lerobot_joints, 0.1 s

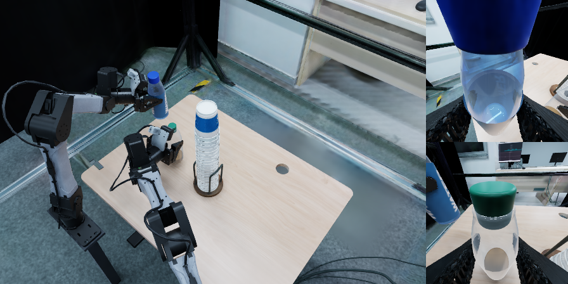R joints 66 156 134 -3 56 22, 402 234 123, 97 11 -23, 11 -99 -1, 57. L joints 26 105 63 19 56 22, 478 388 190, 83 -52 -22, -54 -84 -4, 61. Camera -97 -363 1026, 49 41 -77, 65 -76 1
{"right_j1.pos": 65.9, "right_j2.pos": 155.9, "right_j3.pos": 134.4, "right_j4.pos": -3.0, "right_j5.pos": 56.5, "right_j6.pos": 21.8, "right_grip.pos": 60, "left_j1.pos": 26.4, "left_j2.pos": 104.9, "left_j3.pos": 62.9, "left_j4.pos": 19.0, "left_j5.pos": 55.8, "left_j6.pos": 22.0, "left_grip.pos": 65}

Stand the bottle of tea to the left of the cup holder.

{"right_j1.pos": 65.8, "right_j2.pos": 157.4, "right_j3.pos": 134.1, "right_j4.pos": -2.2, "right_j5.pos": 56.3, "right_j6.pos": 22.0, "right_grip.pos": 51, "left_j1.pos": 26.4, "left_j2.pos": 104.9, "left_j3.pos": 62.9, "left_j4.pos": 19.0, "left_j5.pos": 55.8, "left_j6.pos": 22.0, "left_grip.pos": 54}
